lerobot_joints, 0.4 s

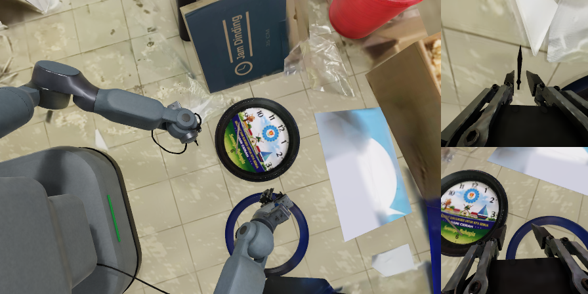R joints -4 60 -69 68 93 -23 22, 601 -103 126, 46 19 -87, 37 -93 -1, 56. L joints 51 -59 11 -78 -139 -38 -62, 356 222 16, 1 0 -100, 98 20 1, 25. Camera 431 51 1138, 2 8 -100, 96 -29 0
{"right_j1.pos": -4.0, "right_j2.pos": 60.4, "right_j3.pos": -68.8, "right_j4.pos": 68.5, "right_j5.pos": 92.8, "right_j6.pos": -23.2, "right_j7.pos": 22.2, "right_grip.pos": 55, "left_j1.pos": 50.9, "left_j2.pos": -59.2, "left_j3.pos": 11.1, "left_j4.pos": -77.6, "left_j5.pos": -139.4, "left_j6.pos": -37.7, "left_j7.pos": -62.4, "left_grip.pos": 24}

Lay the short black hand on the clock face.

{"right_j1.pos": -4.0, "right_j2.pos": 60.4, "right_j3.pos": -68.8, "right_j4.pos": 68.5, "right_j5.pos": 92.8, "right_j6.pos": -23.2, "right_j7.pos": 22.2, "right_grip.pos": 55, "left_j1.pos": 52.6, "left_j2.pos": -61.6, "left_j3.pos": 7.2, "left_j4.pos": -76.5, "left_j5.pos": -135.1, "left_j6.pos": -35.6, "left_j7.pos": -64.0, "left_grip.pos": 24}
